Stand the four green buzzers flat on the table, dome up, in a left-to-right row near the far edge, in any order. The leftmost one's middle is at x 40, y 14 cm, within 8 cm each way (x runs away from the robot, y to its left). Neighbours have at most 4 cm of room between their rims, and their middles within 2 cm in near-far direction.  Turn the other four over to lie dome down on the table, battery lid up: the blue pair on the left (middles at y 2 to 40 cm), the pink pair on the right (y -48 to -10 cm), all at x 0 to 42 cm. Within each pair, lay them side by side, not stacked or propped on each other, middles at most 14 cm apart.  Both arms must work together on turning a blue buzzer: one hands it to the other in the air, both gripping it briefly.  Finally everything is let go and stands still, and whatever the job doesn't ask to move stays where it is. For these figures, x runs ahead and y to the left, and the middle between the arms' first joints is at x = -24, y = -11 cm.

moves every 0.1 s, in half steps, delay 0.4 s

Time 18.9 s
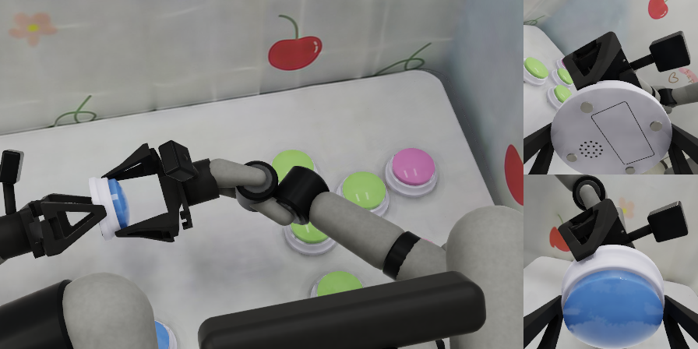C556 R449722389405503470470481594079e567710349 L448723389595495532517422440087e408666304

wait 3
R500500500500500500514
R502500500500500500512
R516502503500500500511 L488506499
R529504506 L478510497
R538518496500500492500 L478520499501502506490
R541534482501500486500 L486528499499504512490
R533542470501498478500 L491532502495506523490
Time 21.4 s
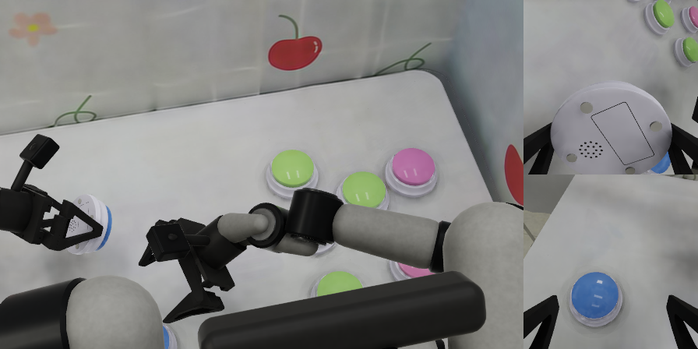C556 R463745366426559467457496590089e582697353 L436746395570568519565449444087e410662313

R498528498504500489500 L498534508494508536490
R498532500503502495500 L498532508494508536490
R497530503 L498532508494508536490
R496528501 L496534507494508536490
R497528495 L497534505494508536490
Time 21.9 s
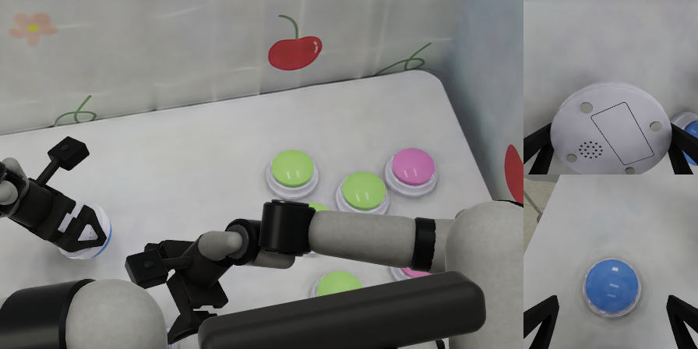C556 R463750361439573469455500589089e577696356 L434755398545588512576469443087e413663319

R497526497 L501530504495508532490
R498520500 L502518502497506522490
R498516500 L500514502499504514490
R498516498 L495514503499502512490
R498518498 L494516499498502512490
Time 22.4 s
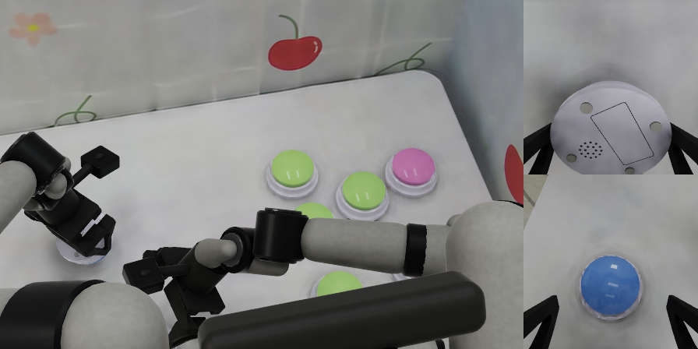C556 R462755361440574470456500590089e575698356 L433763399516599505579490439087e418666327

R500516500 L501514496498502510490
R500514500 L503516495
R500514500 L499516496
R500516500 L499518496
R502516500 L499518494
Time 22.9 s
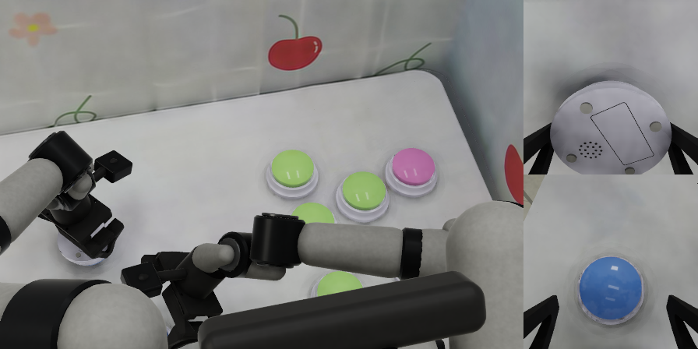C556 R461757361440574470456501590089e574699356 L433766400504600504578499438087e422669331

R502512500 L501512494
R502510500 L500508498
R502510500 L498506498
R502510500 L500506498
R502508498 L500506498
